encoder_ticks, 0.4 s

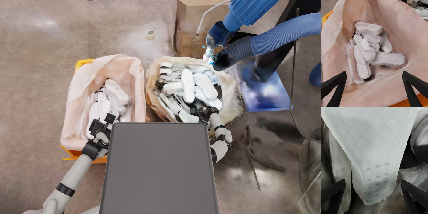R joints -39 37 -38 -60 -20 9 -69, 528 -310 152, 1 15 -99, 99 -15 -1, 89. L joints -137 110 -115 -141 77 47 9, 279 268 531, 79 2 -61, -27 -88 -39, 89. Camera -180 2 1426, 54 -1 -84, 1 -100 1
1606,2463,1619,1369,1822,2153,1267,89,494,3297,737,447,2919,2587,2149,89

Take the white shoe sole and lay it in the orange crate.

1623,2426,1642,1411,1793,2131,1282,89,494,3297,737,447,2919,2587,2149,89
